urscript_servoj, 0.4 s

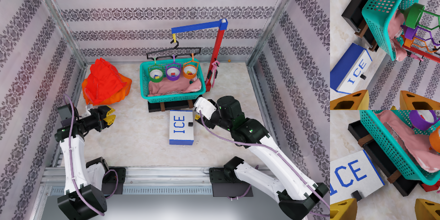R joints 35 47 53 -43 0 -29, 221 -149 264, 66 46 -60, 74 -55 39, 50. L joints 23 46 41 -46 61 -60, 227 242 233, 62 -68 -39, 48 -6 88, 26. Camera -164 -4 945, 50 2 -87, 0 -100 -2
servoj([0.6182, 0.8137, 0.9231, -0.7473, 0.0024, -0.5078]) # right
rq_move(118) # right
servoj([0.3931, 0.8079, 0.7083, -0.7967, 1.0697, -1.0514]) # left
rq_move(183) # left

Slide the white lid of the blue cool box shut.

servoj([0.6134, 0.8182, 0.9377, -0.6889, -0.0073, -0.5069]) # right
rq_move(119) # right
rq_move(185) # left
